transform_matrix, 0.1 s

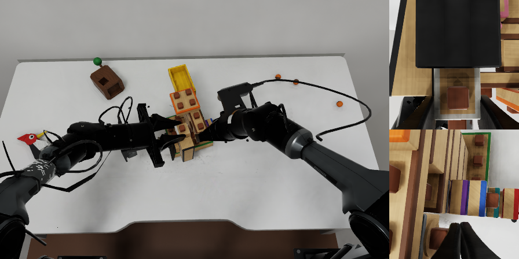R 338 -47 163, 38 38 -84, 41 -89 -22, 0. L 311 47 207, 27 -87 -40, 95 30 -1, 31. Camera -1 4 850, 44 0 -90, -2 -100 -1
right matrix: 0.831 0.405 0.381 0.338 0.257 -0.887 0.384 -0.047 0.493 -0.222 -0.841 0.163; gripper: 0.000
left matrix: -0.131 0.953 0.275 0.311 0.383 0.304 -0.872 0.047 -0.914 -0.009 -0.405 0.207; gripper: 0.031

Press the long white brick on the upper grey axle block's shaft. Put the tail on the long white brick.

right matrix: 0.832 0.405 0.380 0.338 0.256 -0.887 0.385 -0.047 0.492 -0.223 -0.841 0.163
left matrix: -0.134 0.952 0.274 0.311 0.384 0.305 -0.872 0.044 -0.914 -0.011 -0.406 0.206; gripper: 0.000
